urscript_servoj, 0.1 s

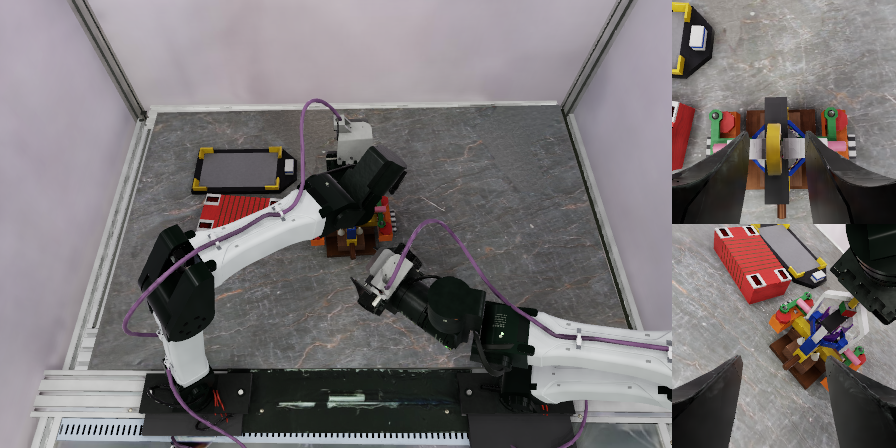R joints 74 51 32 10 26 -15, 164 -21 240, 67 73 -13, 73 -60 33, 60. L joints -52 105 89 -31 -46 -37, 367 5 201, 86 6 -50, 6 -100 -1, 38. Camera -172 6 956, 50 3 -86, 1 -100 -3
servoj([1.2987, 0.8892, 0.5584, 0.1681, 0.4600, -0.2638]) # right
rq_move(73) # right
servoj([-0.9126, 1.8290, 1.5540, -0.5367, -0.7946, -0.6372]) # left
rq_move(140) # left

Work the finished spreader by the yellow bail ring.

rq_move(72) # right
rq_move(155) # left
